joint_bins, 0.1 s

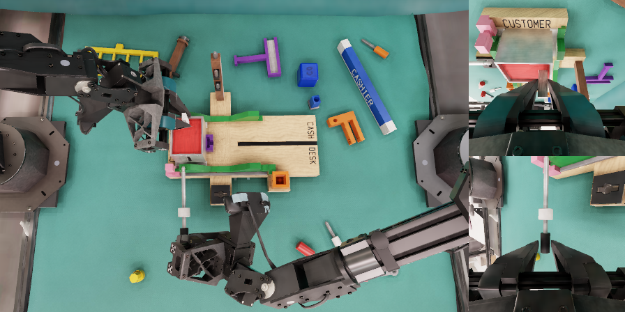R joints 26 32 -4 -56 42 157, -155 98 84, 30 67 -68, 5 -72 -69, 14. L joints 13 -10 41 -12 32 -158, 63 107 113, 0 -48 -87, 100 2 -1, 13. Camera -130 10 673, 22 0 -98, 0 -100 0

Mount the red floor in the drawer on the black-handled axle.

128 128 128 128 128 128 0 129 127 129 127 128 129 0
